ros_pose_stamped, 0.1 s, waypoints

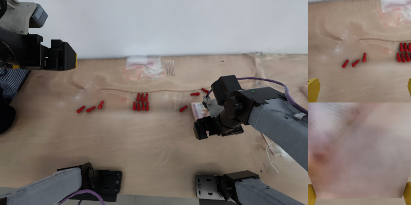R 182 -193 51, -2 0 -100, 20 -98 0, 87. L 279 274 300, 46 0 -89, -1 -100 0, 93. Camera 53 2 555, 43 4 -90, 4 -100 -2
right_pose: {position: {x: 0.1817, y: -0.1932, z: 0.0508}, orientation: {x: 0.995, y: 0.103, z: -0.008, w: 0.000}}
right_gripper: {position: 0.0869}
left_pose: {position: {x: 0.2787, y: 0.2739, z: 0.2996}, orientation: {x: 0.971, y: -0.005, z: 0.238, w: 0.001}}
left_gripper: {position: 0.0930}

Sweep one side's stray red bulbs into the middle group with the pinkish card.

right_pose: {position: {x: 0.2018, y: -0.2345, z: 0.0566}, orientation: {x: 0.995, y: 0.102, z: 0.001, w: 0.001}}
right_gripper: {position: 0.0714}
left_pose: {position: {x: 0.2787, y: 0.2739, z: 0.2997}, orientation: {x: 0.971, y: -0.005, z: 0.238, w: 0.001}}
